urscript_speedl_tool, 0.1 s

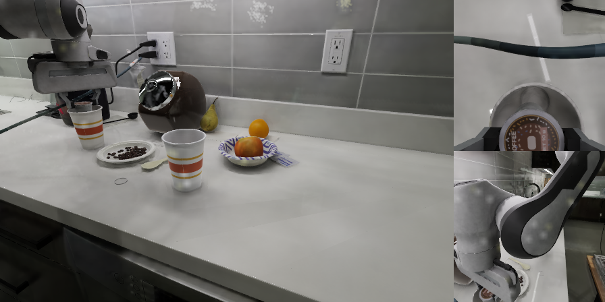R -401 164 704, -3 100 -3, 64 4 77, 48. Camera 296, 0 41 91, 100 0 0

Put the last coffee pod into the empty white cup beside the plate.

speedl(in_tool([-0.003, 0.002, 0.004, -0.03, -0.04, 0.00]), a=5)
rq_move(106)
